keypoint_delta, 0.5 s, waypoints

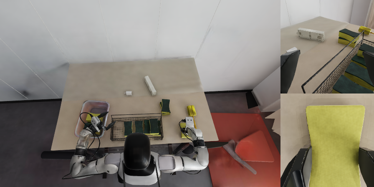R 308 1077 322, 0 94 35, 100 1 -4, 51. L -203 894 350, 77 7 63, 64 -1 -77, 77. Camera 1110, -2 86 50, 100 2 0

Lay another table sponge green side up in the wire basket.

R466464490481434581448454586 L651543495487426510504471494
